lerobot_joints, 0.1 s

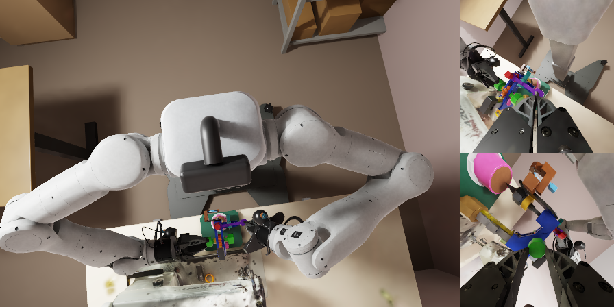R joints -15 -22 -40 -101 -82 12 -62, 251 -75 161, -1 100 0, -68 -1 74, 30. L joints 37 -26 -33 -136 -12 5 -79, 204 53 212, -20 -46 -86, -51 80 -31, 0. Camera 113 18 1047, -16 2 -99, 14 99 0
{"right_j1.pos": -15.3, "right_j2.pos": -21.6, "right_j3.pos": -39.7, "right_j4.pos": -100.9, "right_j5.pos": -82.4, "right_j6.pos": 11.7, "right_j7.pos": -62.5, "right_grip.pos": 36, "left_j1.pos": 36.7, "left_j2.pos": -26.4, "left_j3.pos": -33.1, "left_j4.pos": -135.9, "left_j5.pos": -11.9, "left_j6.pos": 5.2, "left_j7.pos": -79.3, "left_grip.pos": 0}

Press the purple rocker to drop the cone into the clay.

{"right_j1.pos": -15.3, "right_j2.pos": -21.5, "right_j3.pos": -39.7, "right_j4.pos": -100.8, "right_j5.pos": -82.6, "right_j6.pos": 11.5, "right_j7.pos": -62.4, "right_grip.pos": 0, "left_j1.pos": 36.7, "left_j2.pos": -26.4, "left_j3.pos": -33.1, "left_j4.pos": -135.9, "left_j5.pos": -11.9, "left_j6.pos": 5.2, "left_j7.pos": -79.3, "left_grip.pos": 0}
